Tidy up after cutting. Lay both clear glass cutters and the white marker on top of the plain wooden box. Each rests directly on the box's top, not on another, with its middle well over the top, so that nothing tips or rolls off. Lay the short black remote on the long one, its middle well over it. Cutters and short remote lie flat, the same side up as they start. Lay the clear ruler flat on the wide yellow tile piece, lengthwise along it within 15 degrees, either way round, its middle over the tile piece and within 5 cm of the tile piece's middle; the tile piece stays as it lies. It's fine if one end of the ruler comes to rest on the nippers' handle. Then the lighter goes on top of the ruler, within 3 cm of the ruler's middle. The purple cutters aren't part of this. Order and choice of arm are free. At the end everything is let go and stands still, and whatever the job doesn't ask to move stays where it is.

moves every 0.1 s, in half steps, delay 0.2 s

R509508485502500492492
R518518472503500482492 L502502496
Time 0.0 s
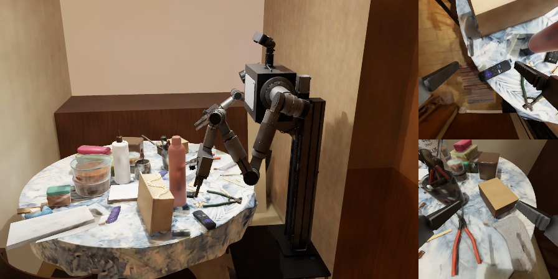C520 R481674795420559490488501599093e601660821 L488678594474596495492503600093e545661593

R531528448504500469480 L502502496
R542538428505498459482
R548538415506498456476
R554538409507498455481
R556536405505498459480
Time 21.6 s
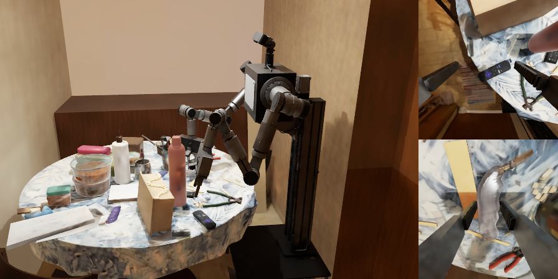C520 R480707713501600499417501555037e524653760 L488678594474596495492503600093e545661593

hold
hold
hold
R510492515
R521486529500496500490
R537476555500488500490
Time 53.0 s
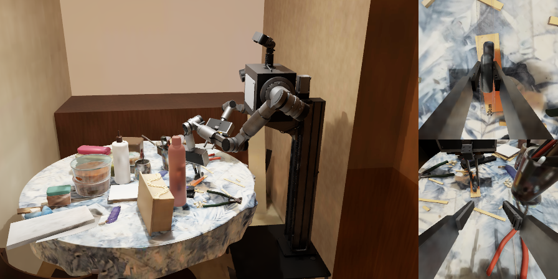C520 R500690748454563437419499559048e594660832 L488716707517595526583500445018e525644639

L500500500500500500520
L500500500502500499520
L500500500500500500514
hold
hold
hold
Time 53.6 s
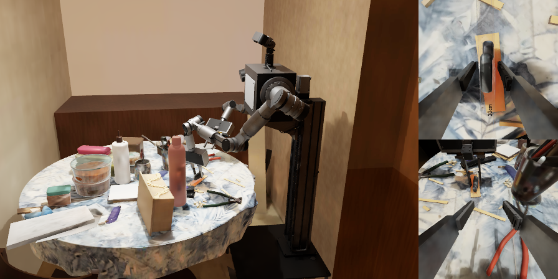C520 R500690748454563437419499559048e594660832 L488716707517595526583500444036e525644639

hold
L500478500
L500458500
L500432500
L500414500
L498430501
L500452500
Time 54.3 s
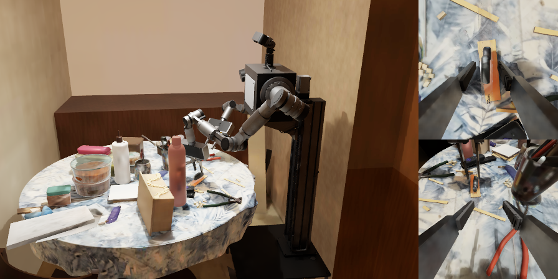C520 R500690748454563437419499559048e594660832 L488703707517595525583500444036e524643639

L500476500
L498494501
hold
hold
hold
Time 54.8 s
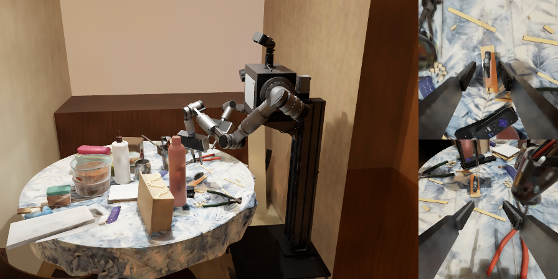C520 R500690748454563437419499559048e594660832 L488696707517595525583500444036e522640640

hold
hold
hold
hold
hold
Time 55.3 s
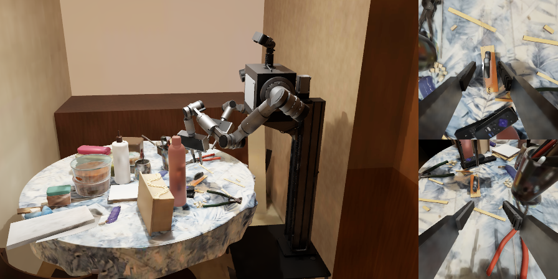C520 R500690748454563437419499559048e594660832 L488696707517595525583500444036e522640640

hold
hold
hold
hold
hold
